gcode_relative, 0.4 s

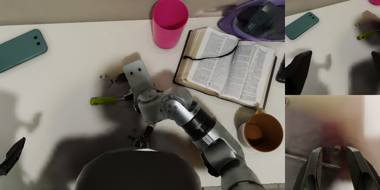R 286 18 13, 45 20 -87, 39 -92 -1, 29. L 153 281 189, 77 -30 -57, -34 -94 3, 82. Camera 112 9 721, 22 0 -98, 0 -100 0

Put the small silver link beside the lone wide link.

T1 G91 G1 X-0.7 Y-0.1 Z-2.5 A0.2 B-0.1 C0.0 S17.9
